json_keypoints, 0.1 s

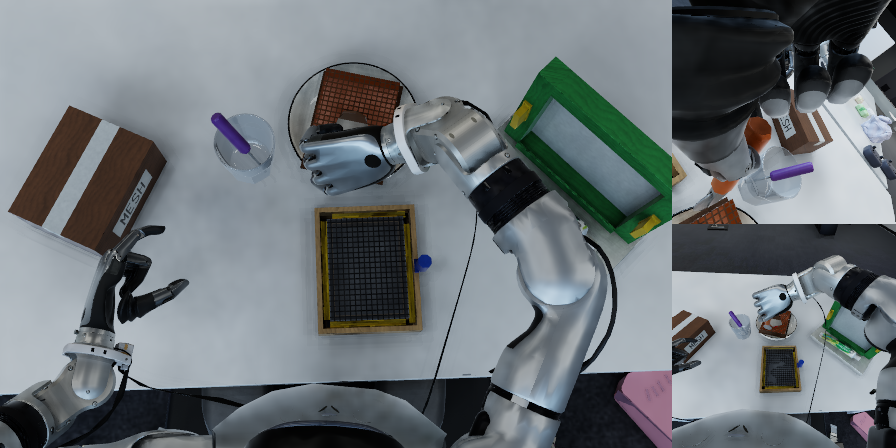R 344 9 175, 44 21 -87, 54 -84 7, 16, tips 8 -78 134, 6 -107 134, 13 -74 87, 27 -78 83, 40 -81 75. L 224 196 125, 45 -85 -26, 89 44 11, 57, tips -9 61 136, -10 133 133, 5 79 82, 19 82 79, 34 82 75. Camera 61 -6 947, 25 1 -97, 4 -100 0
{"right": {"points": [290.6, -15.6, 279.7, 334.2, 24.5, 173.8, 353.7, -5.9, 176.5], "thumb": [7.6, -78.1, 134.2], "index": [5.6, -107.3, 134.2], "middle": [13.1, -74.0, 87.2], "ring": [26.8, -78.0, 82.5], "little": [39.8, -80.9, 74.6]}, "left": {"points": [169.2, 298.5, 156.2, 257.9, 213.2, 129.1, 189.4, 179.4, 120.6], "thumb": [-9.1, 60.8, 136.5], "index": [-10.2, 132.9, 132.8], "middle": [5.0, 78.8, 82.1], "ring": [19.4, 82.4, 79.2], "little": [33.9, 82.5, 75.2]}}

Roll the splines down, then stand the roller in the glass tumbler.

{"right": {"points": [291.4, 34.4, 293.6, 355.3, 72.5, 198.9, 361.3, 53.4, 197.4], "thumb": [7.5, -77.6, 134.5], "index": [5.6, -107.0, 134.1]}, "left": {"points": [169.4, 298.6, 156.1, 259.2, 213.7, 129.4, 188.2, 178.7, 120.5]}}
